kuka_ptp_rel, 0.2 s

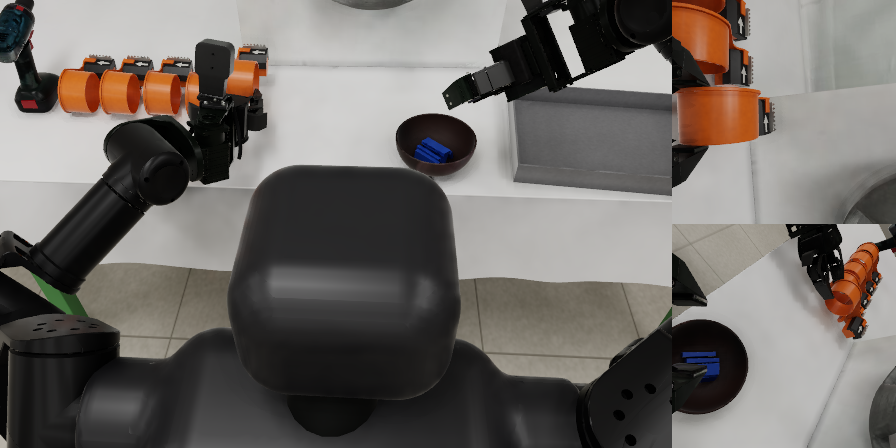R joints -103 -52 74 -88 -105 74 8, 523 -159 163, 36 64 -68, 72 -66 -24, 49. L joints -43 42 -36 -109 71 39 50, 654 199 64, 97 0 -25, -2 -100 -8, 47. Camera -216 -22 685, 68 5 -74, 5 -100 -2

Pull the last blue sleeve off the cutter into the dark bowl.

R: PTP_REL {A1 -0.01, A2 -0.04, A3 -0.04, A4 -0.03, A5 -0.04, A6 -0.06, A7 -0.09}
R: GRIP(49.7)
L: PTP_REL {A1 1.87, A2 0.06, A3 -0.91, A4 0.47, A5 -2.20, A6 -2.27, A7 -1.21}
L: GRIP(0.4)
